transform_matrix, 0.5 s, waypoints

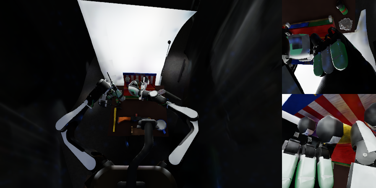R 610 2 163, 62 -14 -77, -5 -99 14, 27, tips 46 97 68, 47 46 72, 21 76 6, 35 74 -11, 48 72 -25. L 423 114 245, -1 -82 -57, 69 40 -60, 44, tips 31 -105 74, 31 -35 77, 20 -73 13, 36 -71 1, 49 -73 -16. Camera -101 -20 1123, 54 0 -84, 0 -100 1
right matrix: 0.780 -0.047 0.624 0.610 0.052 -0.989 -0.140 0.002 0.624 0.141 -0.769 0.163; gripper: 0.027; thumb: 0.046 0.097 0.068; index: 0.047 0.046 0.072; middle: 0.021 0.076 0.006; ring: 0.035 0.074 -0.011; little: 0.048 0.072 -0.025
left matrix: -0.723 0.691 -0.012 0.423 0.400 0.404 -0.822 0.114 -0.563 -0.599 -0.569 0.245; gripper: 0.044; thumb: 0.031 -0.105 0.074; index: 0.031 -0.035 0.077; middle: 0.020 -0.073 0.013; ring: 0.036 -0.071 0.001; little: 0.049 -0.073 -0.016

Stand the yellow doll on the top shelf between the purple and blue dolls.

right matrix: 0.848 -0.019 0.530 0.626 0.004 -0.999 -0.043 0.015 0.531 0.039 -0.847 0.159; gripper: 0.000
left gripper: 0.050; thumb: 0.031 -0.104 0.074
